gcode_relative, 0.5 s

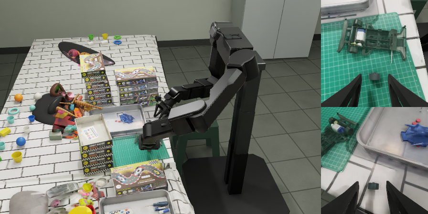R 387 11 40, 65 33 -68, 45 -89 -1, 44. L 454 251 44, -4 -61 -79, -100 6 0, 43. Camera 545 1630 1222, -9 -82 -56, -99 11 0

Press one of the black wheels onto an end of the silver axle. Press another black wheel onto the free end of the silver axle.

T1 G91 G1 X1.6 Y-1.3 Z-4.6 A0.2 B0.0 C-5.7 S44.3
T2 G91 G1 X-0.1 Y-1.3 Z-11.7 A0.1 B-0.1 C0.1 S44.1
